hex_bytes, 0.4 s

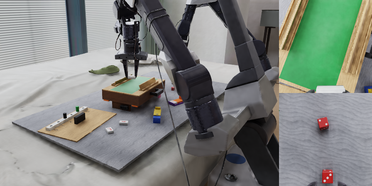R 171 370 1279, -12 99 5, 36 -1 93, 24. L -28 269 1026, 2 99 13, 99 0 -14, 29. Camera 436, 0 32 95, 100 0 0

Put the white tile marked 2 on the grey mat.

800800800800800800BEC5EE9307CE7F27E47DFFFF
